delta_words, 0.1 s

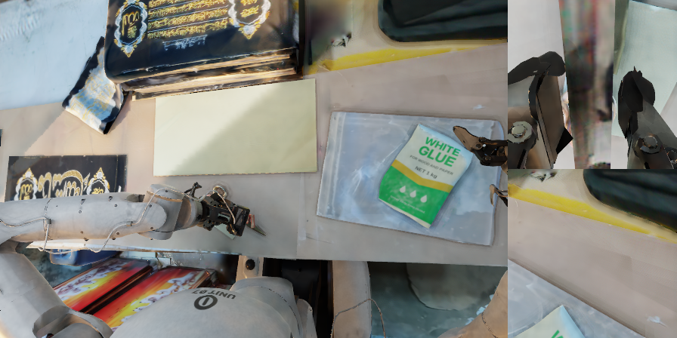R 248 581 148, -35 27 90, 93 -2 36, 120. L -320 753 -46, 20 98 -6, -31 0 -95, 29. Camera 818, -30 95 9, 95 30 0

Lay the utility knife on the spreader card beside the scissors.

L left 13 down 5 near 23 cw 5 close 19
